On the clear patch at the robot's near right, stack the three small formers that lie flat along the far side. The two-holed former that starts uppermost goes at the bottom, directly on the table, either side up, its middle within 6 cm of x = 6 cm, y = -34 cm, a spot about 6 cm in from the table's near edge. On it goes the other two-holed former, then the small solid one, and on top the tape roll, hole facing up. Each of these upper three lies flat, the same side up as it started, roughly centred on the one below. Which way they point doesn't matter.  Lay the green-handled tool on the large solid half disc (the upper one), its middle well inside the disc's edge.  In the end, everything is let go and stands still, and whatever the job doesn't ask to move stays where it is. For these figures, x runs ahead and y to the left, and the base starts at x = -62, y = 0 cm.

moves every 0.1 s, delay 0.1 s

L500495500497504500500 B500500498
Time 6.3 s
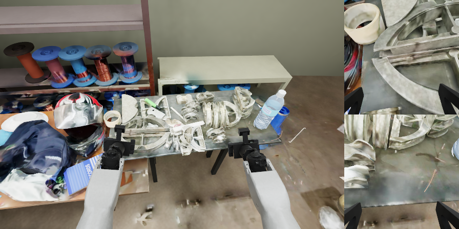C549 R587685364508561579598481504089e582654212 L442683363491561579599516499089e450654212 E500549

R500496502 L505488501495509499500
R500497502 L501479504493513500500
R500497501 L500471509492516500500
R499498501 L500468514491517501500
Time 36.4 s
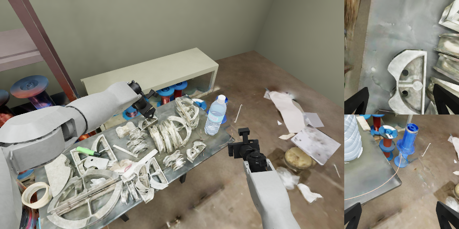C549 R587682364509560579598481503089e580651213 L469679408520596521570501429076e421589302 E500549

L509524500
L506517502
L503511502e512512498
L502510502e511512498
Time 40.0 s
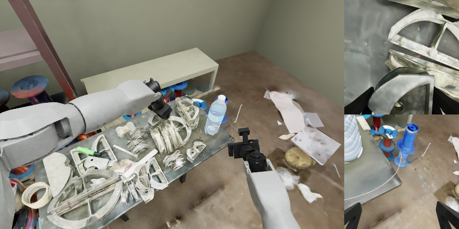C549 R587682364509560579598481503089e580651213 L492668396519596520571500430062e419585303 E500549

L522493489
L525495489
L527494487501499500490
L532494483
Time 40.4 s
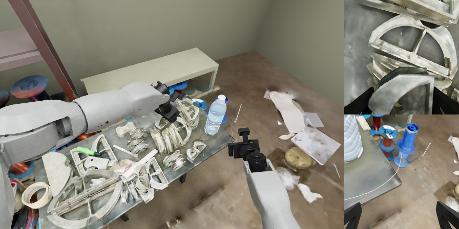C549 R587682364509560579598481503089e580651213 L501668390519596520572500431062e420583304 E500549

L525494488
L526494488501500499490
L527495485
L533497481500499499490
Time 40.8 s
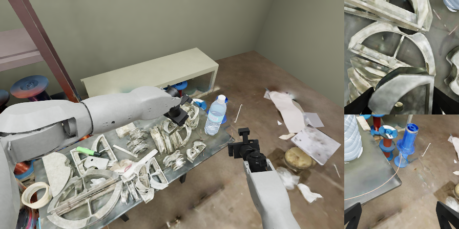C549 R587682364509560579598481503089e580651213 L511666384518596521573501431062e423583305 E500549

L522499487
L526500484
L528498483500499499490e511502504
L533498480e514502505
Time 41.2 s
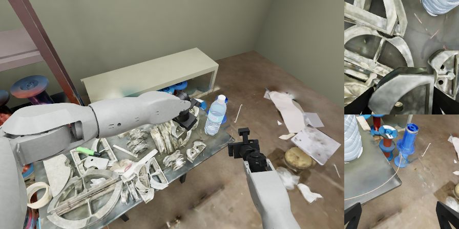C549 R587682364509560579598481503089e581651213 L520667378518596521574501433062e426585305 E500549

L526495488
L526501489
L525509488501499500490
L528515484501498500490
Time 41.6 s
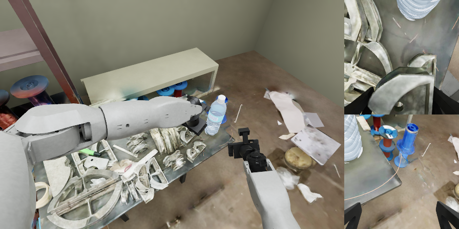C549 R587682364509560579598481503089e581651213 L530667372518596521574501433062e431587306 E500549

L523526484
L517528489
L508524496
L503519500
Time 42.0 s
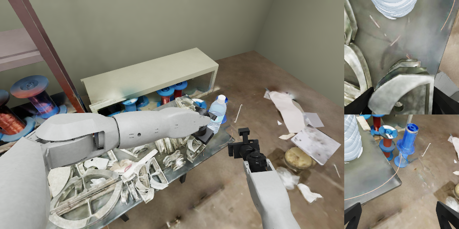C549 R587682364509560579598481503089e581651213 L538676366519596520575500433062e437593305 E500549

L502512503
L502509503
L503508501
L504507500
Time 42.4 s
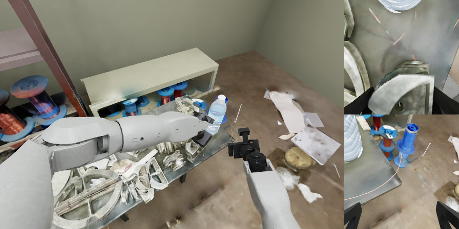C549 R587682364509560579598481503089e581651213 L536683367517596521575501434062e438595304 E500549

L503506501
L502507501
L501507502
L501506502e502510496
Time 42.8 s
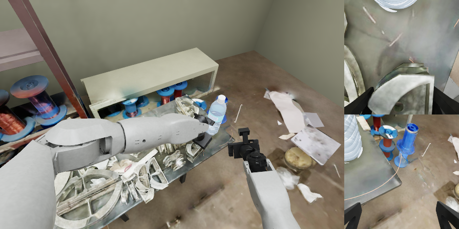C549 R587682364509560579598481503089e581651213 L537687366518596521575501434062e440597304 E500549

L502502501e501509496
L502501499
hold
hold
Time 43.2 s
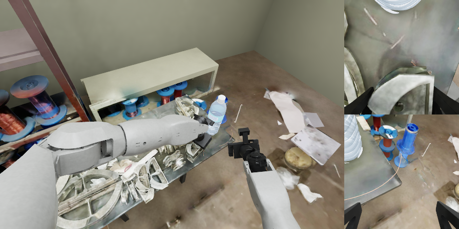C549 R587682364509560579598481503089e581651213 L538688367518596522575501434062e440599303 E500549

L501500500500500500514
L500500500500500500513
L500500500500500500511
hold
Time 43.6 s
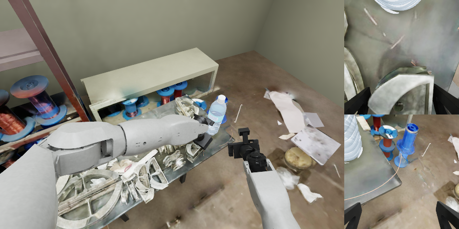C549 R587682364509560579598481503089e581651213 L538687367518596522575501434072e440599303 E500549

hold
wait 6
L498489497
L495476494
L490461492
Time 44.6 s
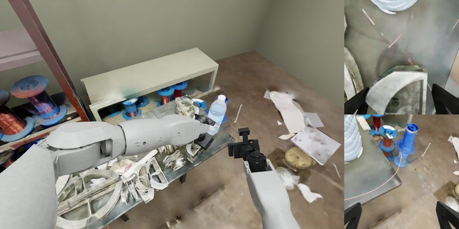C549 R587682364509560579598481503089e581651213 L538686366518596522575502434073e440599303 E500549

L479453495
L469462504501501500500
L463476509
L459487510501501501500e467477499
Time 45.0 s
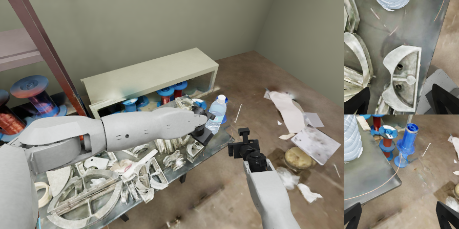C549 R587682364509560579598481503089e581651213 L533669362520596521574499432073e428592303 E500549

L459494508501502500500e469478498
L460497510501502500500
L460495515502501500500
L474497511
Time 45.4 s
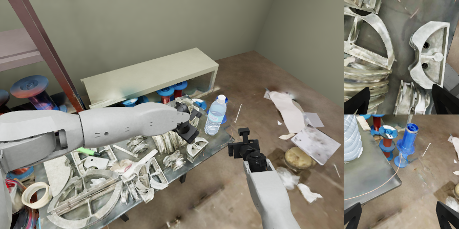C549 R587682364509560579598481503089e581651213 L517668364521596519571499430073e417586301 E500549

L473499508501501500500
L469500507501502500500
L462500509501502500500
L471497511
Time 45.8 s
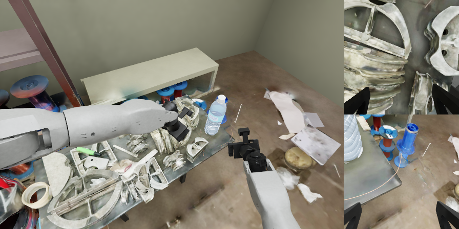C549 R587682364509560579598481503089e580651213 L509668366521596519569499428073e410583299 E500549

L469497513502500501500
L468498511501502500500
L464498510501502500500e480499487
L474497510e485504488
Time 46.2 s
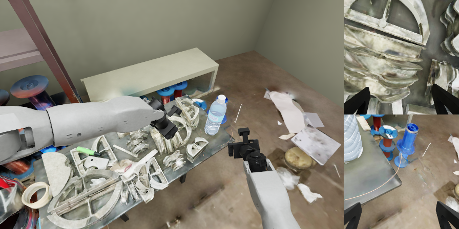C549 R587682364509560579598481503089e580651213 L496667369522596519566499425073e403578296 E500549

L469501508501500500500
L466507503
L461503508500502500500
L474496510e488502490
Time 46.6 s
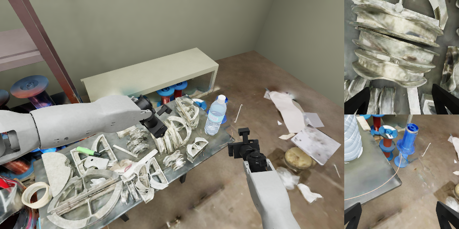C549 R587682364509560579598481503089e580651213 L484668370523596517565498424073e397578292 E500549

L471493515503500500500e487504488
L469499509501502500500
L460509502
L473503505e490503490
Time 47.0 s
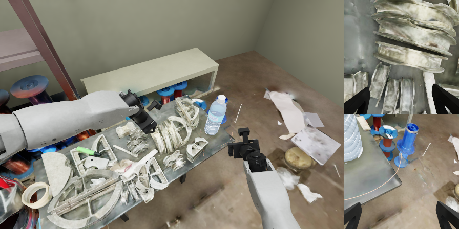C549 R587682364509560579598481503089e580651213 L473667374524595518562499422073e392576289 E500549

L471496512502500500500e489504489
L469498510501502499500
L462504506500503500500
L473502505
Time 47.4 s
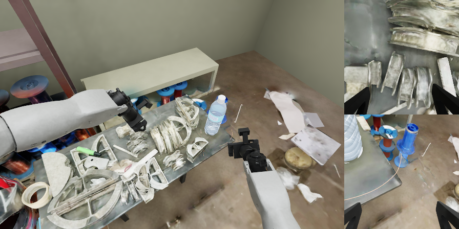C549 R587682364509560579598481503089e580651213 L463666377525595518560499420073e388576285 E500549

L470498509e491506489
L469495511502502499500e491508488
L463501508
L472510499
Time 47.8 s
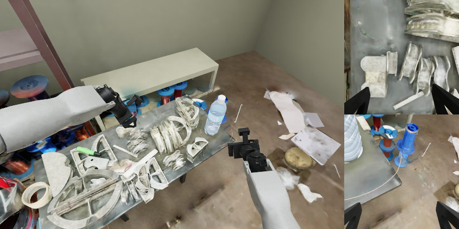C549 R587682364509560579598481503089e580651213 L452663381526595520558501419073e385576282 E500549

L469507502499501501500
L468501506500503500500e495506492
L462500510501502500500e495507491
L476500507
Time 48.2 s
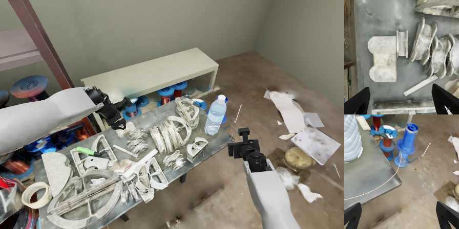C549 R587682364509560579598481503089e580651213 L439665382526595518556500417073e383576279 E500549

L478517501499500501500
L485521504500502500500
L488521506
L492517504e507516501
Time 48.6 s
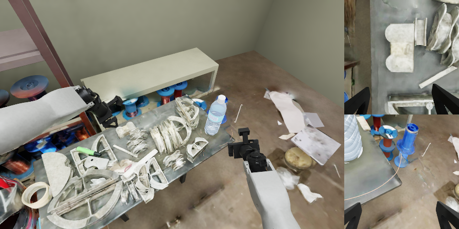C549 R587682364509560579598481503089e580651213 L429668385526595519556501417073e383578278 E500549

L495512503499502500500e506515499
L500514500
L502516498
L504512500
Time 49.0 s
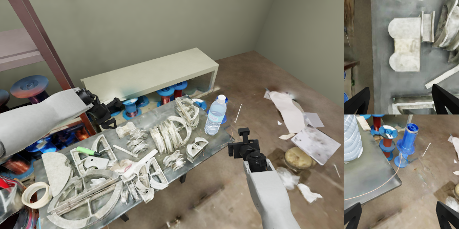C549 R587682364509560579598481503089e580651213 L428672386526595517555500416073e385582279 E500549

L504510501
L503509502
L503510501
L503510501
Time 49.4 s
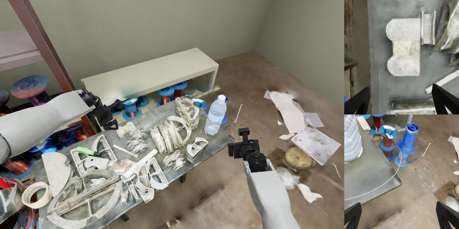C549 R587682364509560579598481503089e580651213 L429675386527595517555500416073e387583280 E500549

L502507500
L501505500
L500503500
L500503500
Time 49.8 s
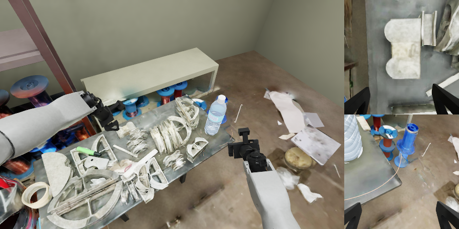C549 R587682364509560579598481503089e580651213 L429677386527595517554500416073e388584280 E500549

L500503500
L500502500
L500503500
L500502500
L500502500
L501502500
L501502500
L501502500
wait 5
L502513501501500500506
L505524502501500500506
L508531500499500500506
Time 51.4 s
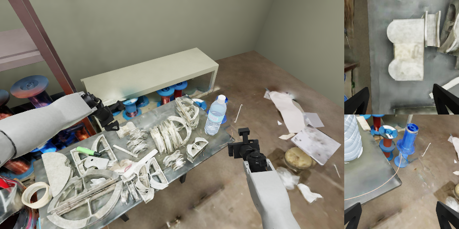C549 R587682364509560579598481503089e580651213 L429679387526595519554501416076e389585281 E500549

L510529500
L509522502
L507516503
L504511501
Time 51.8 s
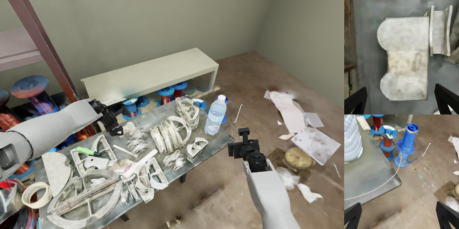C549 R587682364509560579598481503089e580651213 L432689388526595517554501416080e394590283 E500549

L502510500e506511499
L502509501e506510500
L502512499
L504511499
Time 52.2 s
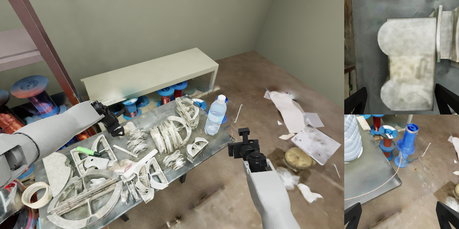C549 R587682364509560579598481503089e580651213 L432692389526595518554501416080e397593284 E500549

L504510500
L504509500
L503507500
L502504499
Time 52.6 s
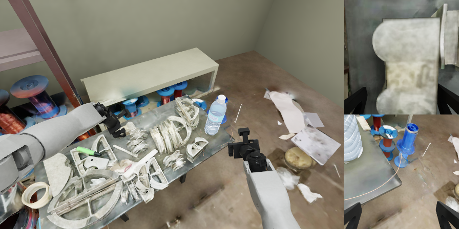C549 R587682364509560579598481503089e580651213 L434695389526595518554501416080e399595284 E500549

L501502499
L500502499
hold
L500501499500500500460
L500501499500500500460
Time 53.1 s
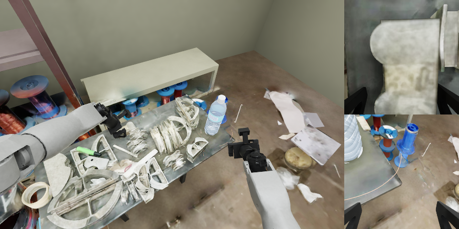C549 R587682364509560579598481503089e580651213 L434696389526595518554501416073e399595285 E500549

L499502499500500500460
L498501500500500500460
L498501500500500500460
L499501500500500500460
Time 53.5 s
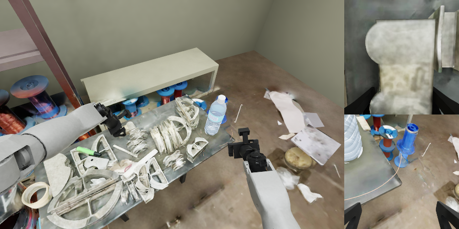C549 R587682364509560579598481503089e580651213 L434696389527595517554500416060e399595284 E500549

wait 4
L499487500
L500474500
L501455500
L499438506
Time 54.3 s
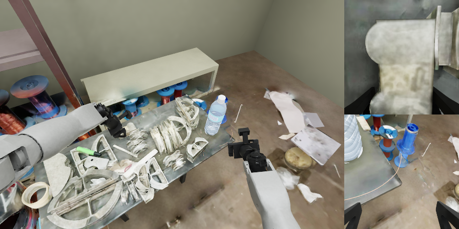C549 R587682364509560579598481503089e580651213 L435694386526595515553499415060e397594284 E500549

L509431507502499499490
L519433504503498499490
L530456496502498499490e489492494
L535476492e497502497
